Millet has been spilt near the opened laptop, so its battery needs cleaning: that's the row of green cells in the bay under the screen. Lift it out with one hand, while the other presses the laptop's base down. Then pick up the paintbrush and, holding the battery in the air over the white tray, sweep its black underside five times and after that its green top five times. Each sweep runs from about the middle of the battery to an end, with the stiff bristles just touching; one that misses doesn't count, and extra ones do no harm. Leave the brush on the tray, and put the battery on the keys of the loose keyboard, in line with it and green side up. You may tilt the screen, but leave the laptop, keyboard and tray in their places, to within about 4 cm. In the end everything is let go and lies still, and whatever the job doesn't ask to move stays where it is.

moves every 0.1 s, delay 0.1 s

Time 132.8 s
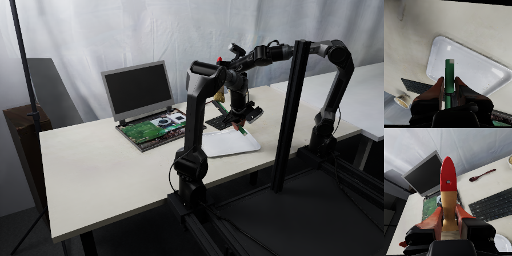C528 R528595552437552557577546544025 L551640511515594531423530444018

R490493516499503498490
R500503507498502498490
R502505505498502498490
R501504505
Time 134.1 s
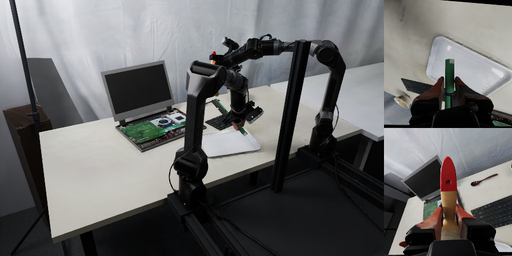C528 R525593557439554558579545541025 L551640511515594531423530444018

R528502478
R525510479
R523521478
R524529476
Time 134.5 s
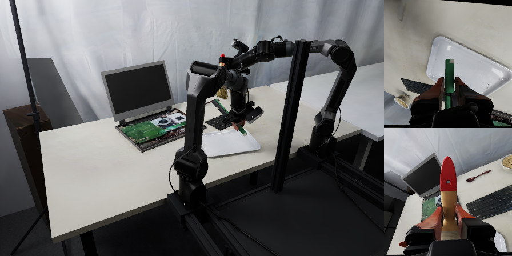C528 R534594550440554559580544540025 L551640511515594531423530444018

R518524480
R515523480502499501490
R515525479503499500490
R518530477503500499490
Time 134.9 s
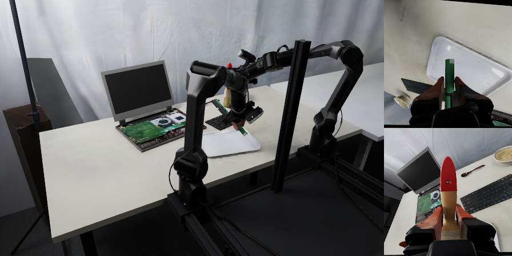C528 R541603544441555560581543540025 L551640511515594531423530444018

R515523483
R496499505505502502490
R478478524507503505490
R466466536507503505490
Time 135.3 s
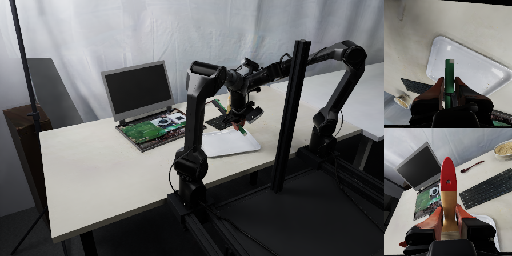C528 R542608540441552561580544541025 L551640511515594531423530444018

R460461539506502505490
R459461538505500503490
R458463536503499501490
R472478523
